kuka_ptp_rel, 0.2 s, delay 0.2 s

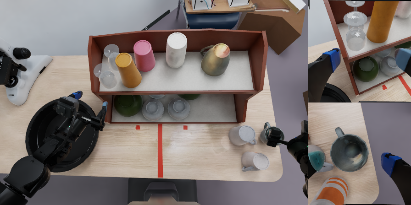R joints -26 71 -2 66 75 14 -16, 222 -456 109, 42 -12 -90, -27 -96 0, 91. L joints -8 -88 31 115 -74 4 -8, 328 223 305, 85 -33 -40, -36 -93 0, 81. Camera 150 -3 850, 28 5 -96, 0 -100 -6

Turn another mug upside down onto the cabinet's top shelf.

R: PTP_REL {A1 0.13, A2 -0.16, A3 0.03, A4 -0.15, A5 -0.22, A6 0.11, A7 -0.06}
R: GRIP(92.2)
L: GRIP(81.9)
